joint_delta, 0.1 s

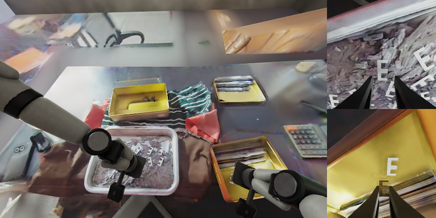R joints -59 22 -90 -56 -82 -32 -13, 522 -149 43, 24 7 -97, -28 96 0, 12. L joints -47 61 -97 -114 -55 2 -48, 274 166 35, 1 0 -100, -41 91 -1, 29. Torso joints 720. Base. Camera 280 -4 590, 42 41 -81, 67 -74 -3

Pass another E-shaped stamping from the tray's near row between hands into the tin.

R500500500500500500500516 L504495500506499502501501 B500500500
